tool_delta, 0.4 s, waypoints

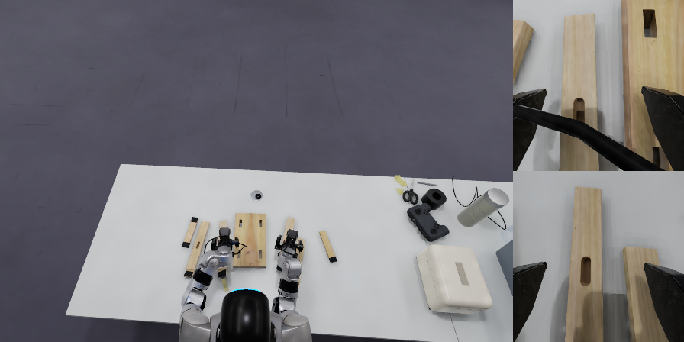R 166 1142 463, 19 68 71, 96 1 -27, 71. L -94 1152 468, -2 73 69, 100 0 3, 71. Camera 1207, 2 82 57, 100 -3 0

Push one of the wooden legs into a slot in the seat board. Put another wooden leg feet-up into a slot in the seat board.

R496490506501495498499 L507484508501501499499
